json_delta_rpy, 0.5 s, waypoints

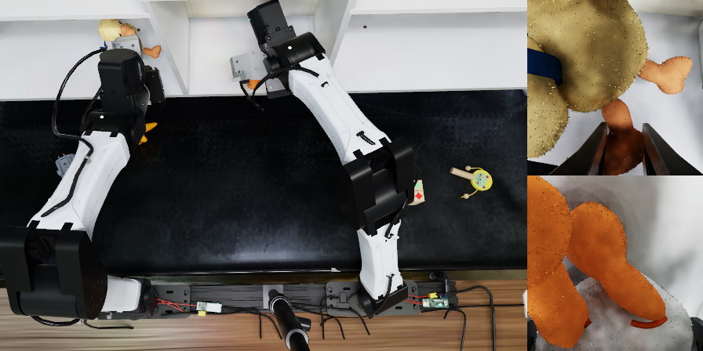R 503 -47 128, 49 2 -87, 86 17 48, 85. L 471 240 159, 79 11 -61, 13 -99 -1, 21. Camera 58 -2 880, 25 -2 -97, -2 -100 1

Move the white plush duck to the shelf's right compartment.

{"right": {"position": {"x": 1.7, "y": -3.1, "z": 0.1}, "rotation": {"roll": 0.9, "pitch": 0.2, "yaw": 0.2}, "grip": 0.48}, "left": {"position": {"x": 45.3, "y": 3.8, "z": -47.9}, "rotation": {"roll": -0.3, "pitch": -0.9, "yaw": -2.7}, "grip": 0.00}}
